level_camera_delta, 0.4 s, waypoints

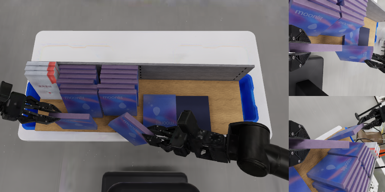R 8 747 98, -81 54 23, 45 30 84, 18. L -313 731 159, 76 64 -9, -2 -11 -99, 19. Camera 1002, 0 95 30, 100 0 0

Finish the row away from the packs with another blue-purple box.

R446488542507457463482 L500500500500500500481
